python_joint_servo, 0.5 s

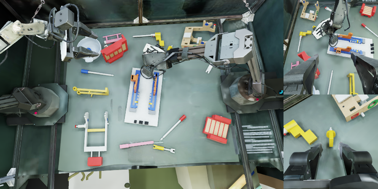R joints -16 36 -1 -38 81 -48, 236 -123 33, 50 -47 -73, -67 -74 2, 31. L joints 42 -35 34 -41 50 53, 133 167 299, 5 -82 -57, -100 -7 1, 63. Camera -204 20 861, 26 -1 -97, -6 -100 -1
right.servo_j([-0.280, 0.621, -0.018, -0.667, 1.420, -0.835])
right.gripper.move(0.031)
left.servo_j([0.741, -0.606, 0.600, -0.717, 0.869, 0.931])
left.gripper.move(0.063)

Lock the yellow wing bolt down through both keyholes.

right.servo_j([-0.306, 0.634, -0.001, -0.680, 1.384, -0.818])
right.gripper.move(0.032)
